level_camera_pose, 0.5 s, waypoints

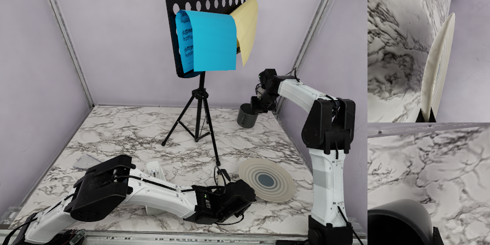R 370 504 708, 5 87 49, 99 0 -11, 10. L 239 556 313, 74 40 54, 35 -91 21, 4. Camera 633, 1 64 77, 100 -2 0
R593626427505587549599500489010 L560639328574540554535409521004

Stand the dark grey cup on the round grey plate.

R593629427505588547599500489000 L567646324577544546538410521000
